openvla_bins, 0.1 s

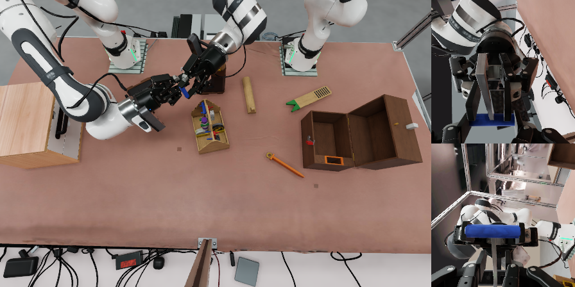R -108 -215 640, 87 -50 -2, 23 37 90, 29. L -101 -174 621, -62 77 -15, 23 36 91, 58. Camera 936, 0 -32 -95

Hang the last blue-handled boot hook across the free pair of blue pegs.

128 128 128 128 128 128 85 128 128 128 128 128 128 49
